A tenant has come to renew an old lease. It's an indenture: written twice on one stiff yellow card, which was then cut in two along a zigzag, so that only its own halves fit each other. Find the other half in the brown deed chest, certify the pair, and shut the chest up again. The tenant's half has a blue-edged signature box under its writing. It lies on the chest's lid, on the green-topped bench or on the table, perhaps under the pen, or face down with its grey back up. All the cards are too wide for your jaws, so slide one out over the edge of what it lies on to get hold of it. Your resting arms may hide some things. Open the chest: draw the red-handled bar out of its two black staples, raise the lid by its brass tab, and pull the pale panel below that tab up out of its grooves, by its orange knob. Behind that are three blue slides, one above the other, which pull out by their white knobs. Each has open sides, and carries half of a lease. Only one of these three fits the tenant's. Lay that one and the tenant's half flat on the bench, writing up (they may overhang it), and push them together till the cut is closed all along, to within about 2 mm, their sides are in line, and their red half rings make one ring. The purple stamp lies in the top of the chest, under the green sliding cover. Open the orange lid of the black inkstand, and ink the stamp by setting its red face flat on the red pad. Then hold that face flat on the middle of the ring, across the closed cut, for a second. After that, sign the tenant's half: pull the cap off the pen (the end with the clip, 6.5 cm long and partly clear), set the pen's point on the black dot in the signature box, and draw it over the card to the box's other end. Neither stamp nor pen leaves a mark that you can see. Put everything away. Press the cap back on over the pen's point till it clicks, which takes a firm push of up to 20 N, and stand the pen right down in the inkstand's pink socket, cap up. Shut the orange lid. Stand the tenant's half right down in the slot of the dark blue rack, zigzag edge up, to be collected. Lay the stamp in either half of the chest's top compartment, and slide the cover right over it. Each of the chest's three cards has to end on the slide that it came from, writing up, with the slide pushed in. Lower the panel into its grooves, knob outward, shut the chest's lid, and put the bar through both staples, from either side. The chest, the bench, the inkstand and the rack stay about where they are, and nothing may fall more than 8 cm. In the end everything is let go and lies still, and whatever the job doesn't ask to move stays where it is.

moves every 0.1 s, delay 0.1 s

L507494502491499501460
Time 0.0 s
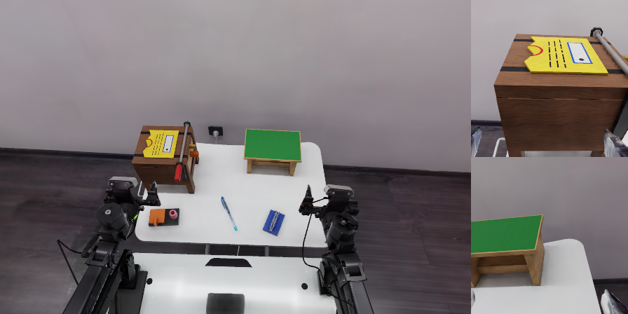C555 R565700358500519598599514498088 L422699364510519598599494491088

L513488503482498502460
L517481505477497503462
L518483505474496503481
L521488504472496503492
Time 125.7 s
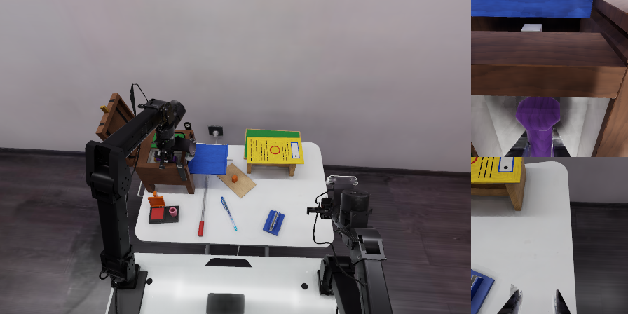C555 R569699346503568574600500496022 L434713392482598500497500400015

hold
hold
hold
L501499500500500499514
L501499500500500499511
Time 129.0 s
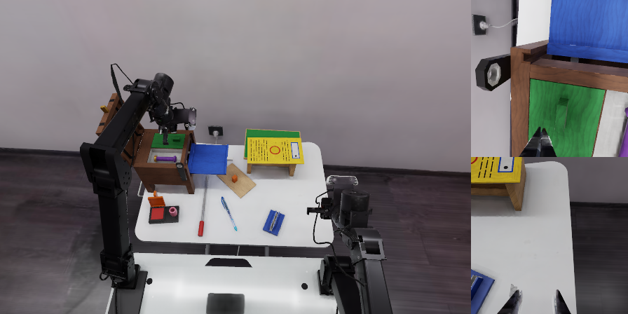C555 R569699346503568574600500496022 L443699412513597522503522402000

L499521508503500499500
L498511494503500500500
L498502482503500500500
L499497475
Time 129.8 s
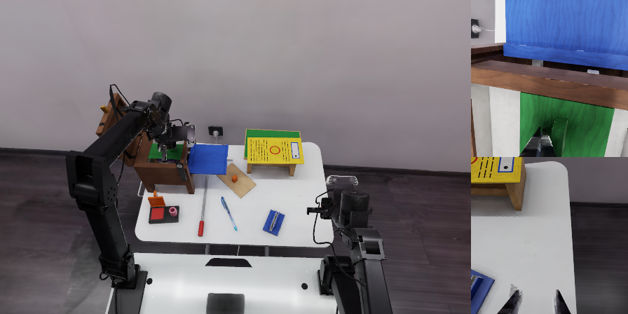C555 R569699346503568574600500496022 L442705400514596524503524403000

L501501486
L500501492500500500500
L500503493497500501500
L500504494496500501500
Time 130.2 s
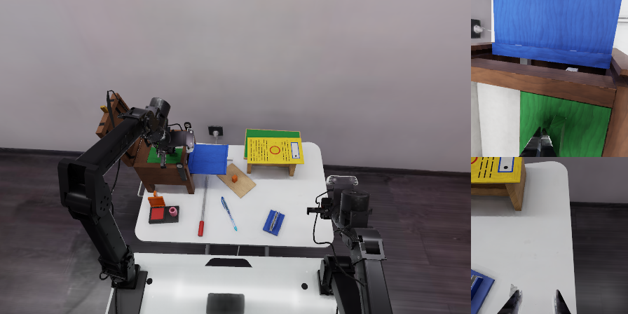C555 R569699346503568574600500496022 L442705396515595527503527404000

L500503495497500501500
L500501498496501500500
L499499501495501500500
L500492503497500500500
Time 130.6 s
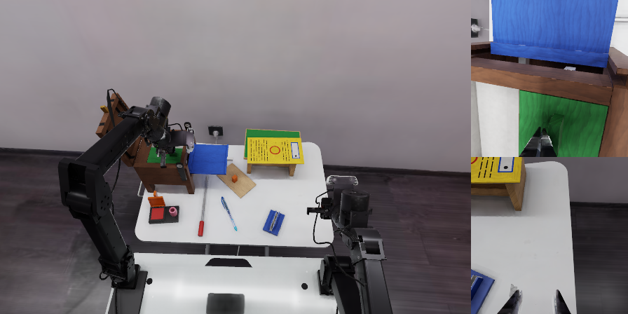C555 R569699346503568574600500496022 L442704395514596524503524403000

L501486505
L500489505
L500497503
L500502502
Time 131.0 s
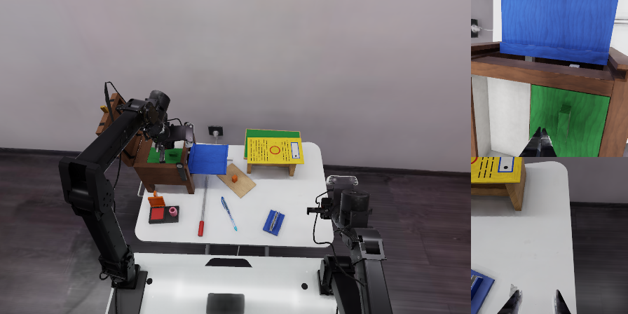C555 R569699346503568574600500496022 L442700396514596523503523403000

L500501503
L500501503
L500501503
L500501503
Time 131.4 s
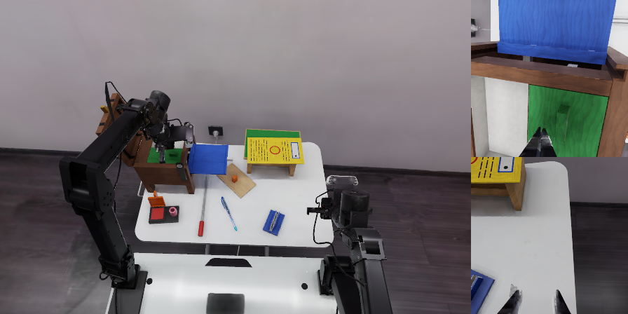C555 R569699346503568574600500496022 L442700396514596522503522403000

L500500502
hold
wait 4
L492498484501509504522
L483496468501517507522
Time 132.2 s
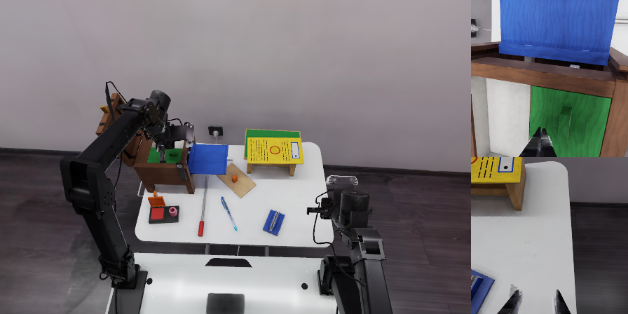C555 R569699346503568574600500496022 L442700396514596522501522403003

L478495459502524510516
L477497460503528512500
L479505464503532513500
L480510469503534513500
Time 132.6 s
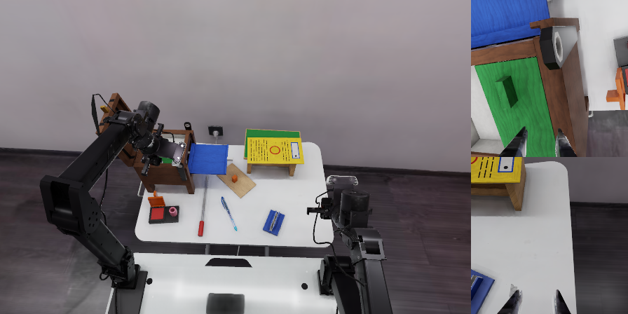C555 R569699346503568574600500496022 L435699382510597522472524407022

L482518475502537513500
L482524478502538514500
L484531484501539514500
L485533490500539514500
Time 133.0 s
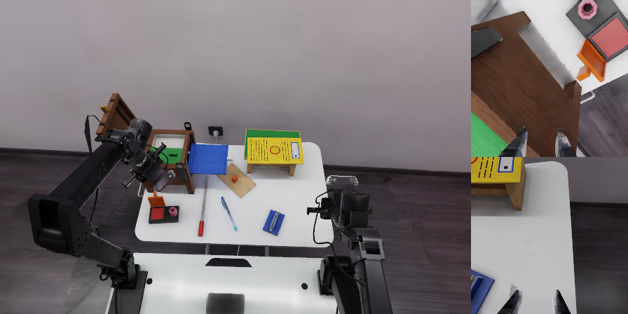C555 R569699346503568574600500496022 L428706372506598521431519430022

L487537498500540513500
L488540502499540513500
L490541505499536511500
L491539507499531510500
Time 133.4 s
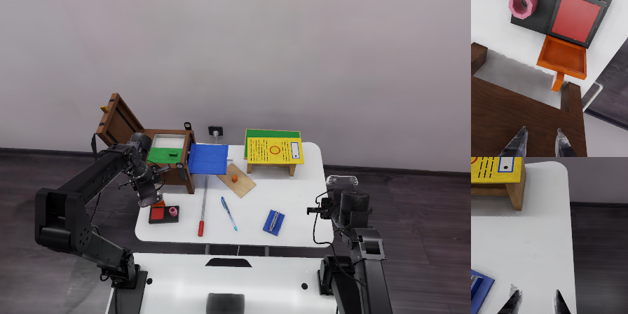C555 R569699346503568574600500496022 L423720371501598519405507469022

L495534505500521506500
L498531502500512503500
L500529500500505501500
L500528500
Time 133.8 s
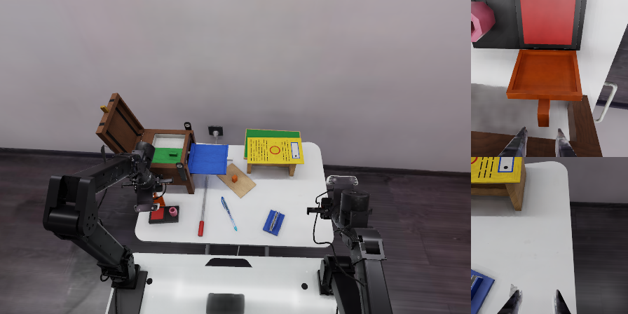C555 R569699346503568574600500496022 L422733373500598518400501493022

L499516486498500501500
L499504472496499501500
L500499469497499501500
L501501472
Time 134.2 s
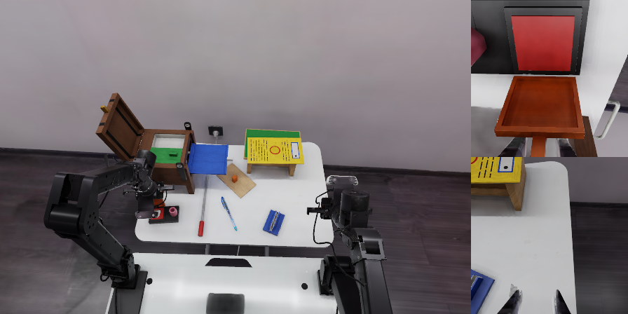C555 R569699346503568574600500496022 L422738368500598518400501493022

L501505475500499501500
L501509477
L500514479
L500517480
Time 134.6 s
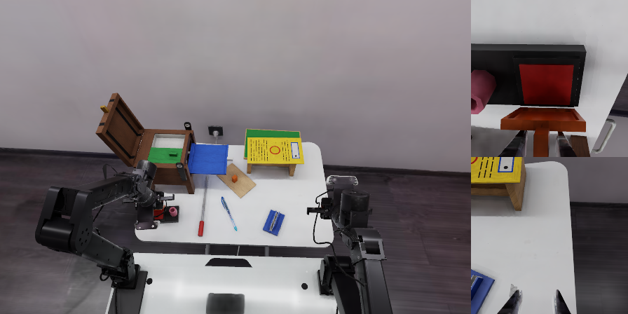C555 R569699346503568574600500496022 L423740359500598518400501493022

L500521484500500500500
L499523489
L499515492499500501500
L499507493
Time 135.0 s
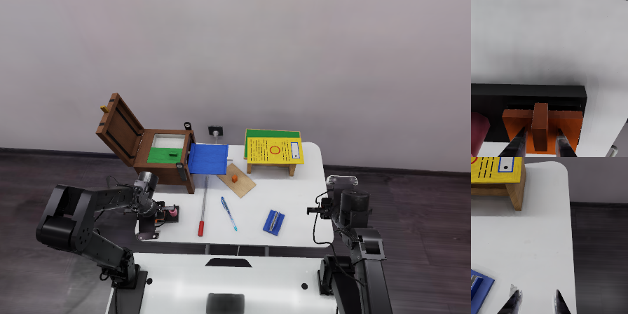C555 R569699346503568574600500496022 L423747354500598518400501493022

L499503494
L499503494
L499503494
L499503494
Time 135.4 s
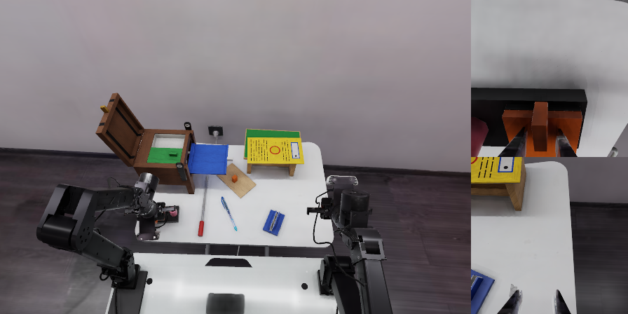C555 R569699346503568574600500496022 L423747354499598519400501494022

L499503494
L499503495
L499503495
L499503495
R490505501501499500512 L498493492496500500500
R481509503502498500512 L498484490495500500500
R476515502502498501507 L499476493497500500500
R475516502502499501500 L500474498
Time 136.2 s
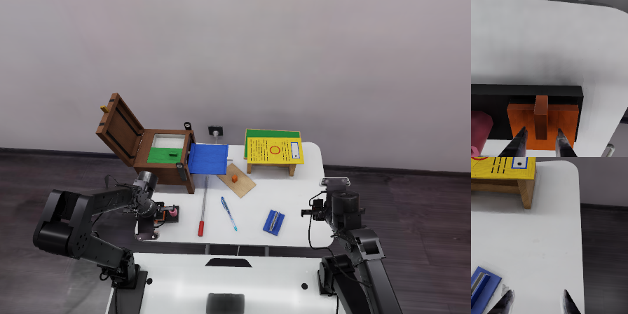C555 R563701347500567574600499501033 L423743353500599517400501493022

R471519501502498501500 L499485498
R467521501501497501500 L498495496
R459526501501496502500 L499501495
R452529501502495502500 L499500497
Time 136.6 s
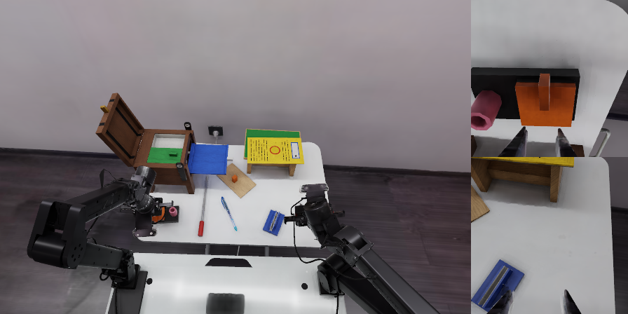C555 R550710347494567574600499510033 L423738354500599516400501493022

R449530501503495502500 L499500497
R448528502503495503500 L499500497
R450526503503495504500
R450524503503495504500
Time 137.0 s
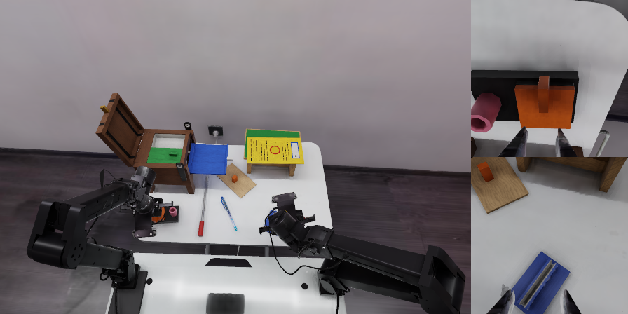C555 R531723346486568572598497521033 L423738353500599516400501493022

R450524502503494504500
R448525501502492504500
R445525501502491504500
R443526500501490504500
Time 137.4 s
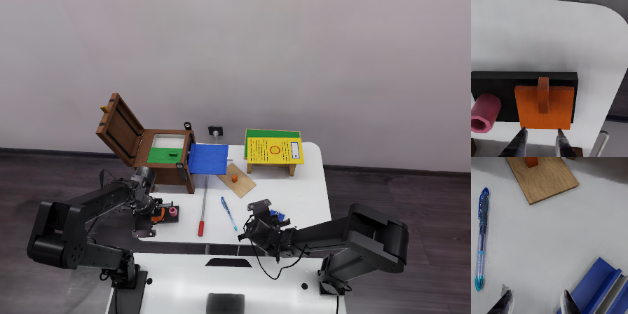C555 R513735346479568570595498531033 L423738353500599515400501493022

R454523500501492502500
R466519500501495501500
R483510500
R495503500
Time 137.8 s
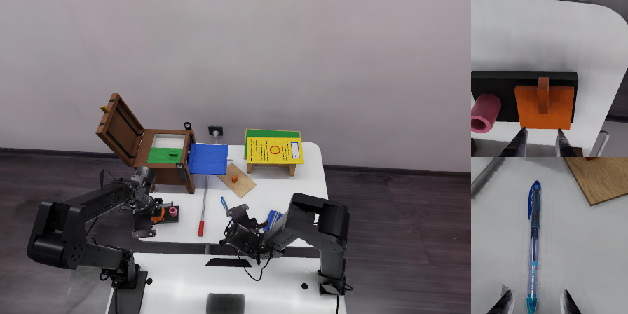C555 R497744346471568568592500539033 L423738353500599515400501493022

hold
hold
hold
R502500500
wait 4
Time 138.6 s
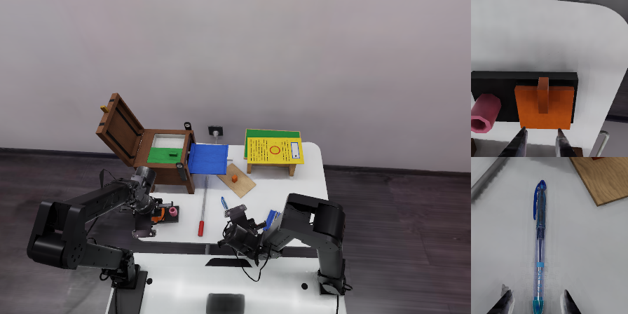C555 R496744346471567568592500539033 L423738353500599515400501493022

hold
hold
R494505506
R488510511500499502500
R487512513
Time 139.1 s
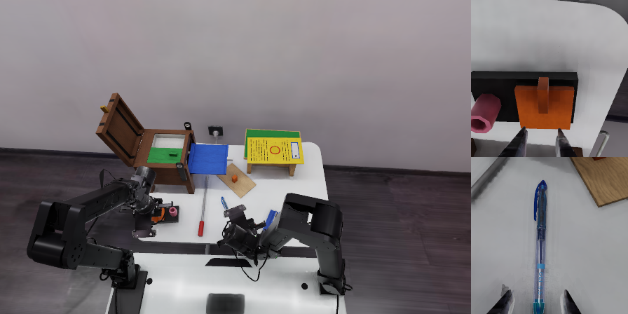C555 R495745347471567568592500540033 L423738353500599515400501493022

R488512512
R490510510
R492508509
R494507508
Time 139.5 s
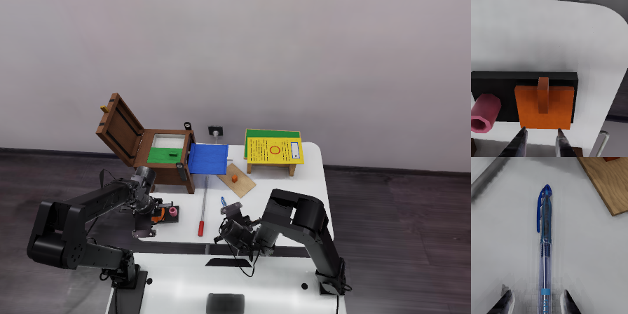C555 R492750352470566568592500540033 L423738353500599515400501493022

R494508508
R497506505499500500500
R501504502499501499500
R501502500
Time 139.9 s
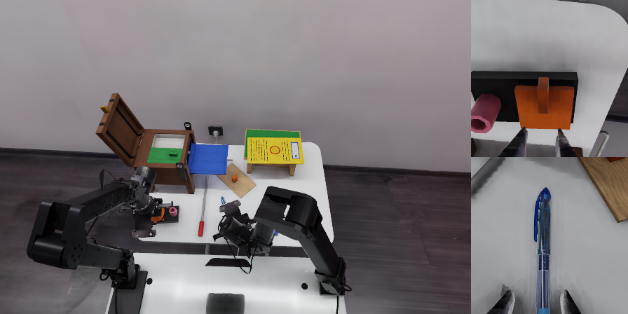C555 R491752354470566568592500540033 L423738353500599515400501493022

R502503499
R501502500500500499467
R501501500500500500467
R500501500500500500480
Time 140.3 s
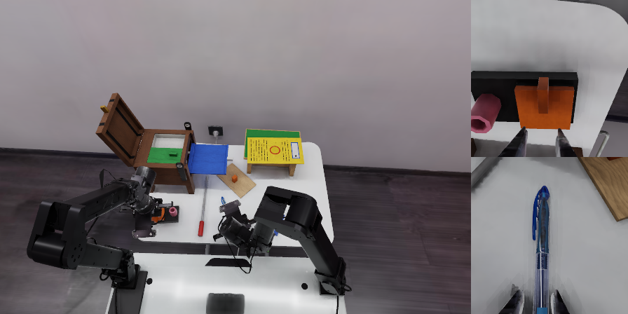C555 R492752354471567568592499539015 L423738353500599515400501493022

R500501500500500500492
R500501500500500500492
R500500500500500500492
hold
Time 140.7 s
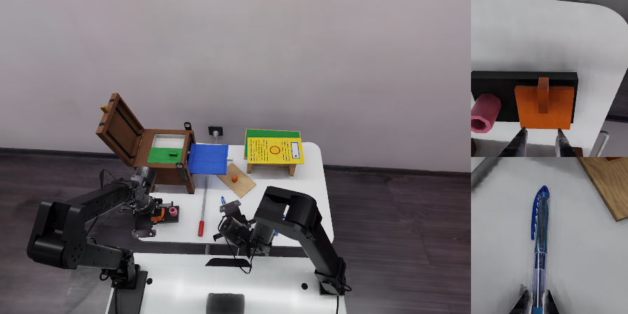C555 R492752354471567569592499539009 L423738353500599515400501493022

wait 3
R502494499499500499492 L507491498495491497510
R503488499 L513482495489482493510
R501475499501496500492 L519473495483472490506
R499466499503491501492 L522469494479466488500
R496460503509483504492 L523467494478463488500
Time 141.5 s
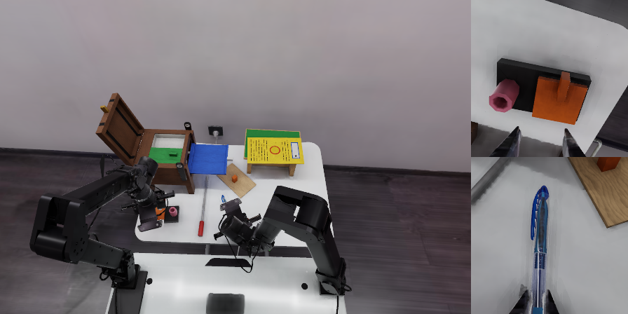C555 R492746354470566568591499542009 L428730353505600503405506470031

R494459506514478507492 L524467494477462488500
R494457508519472509492 L524468494477462488500
R493453508522468509492 L524468495477462488500
R494455506522467508492 L525469495477462488500
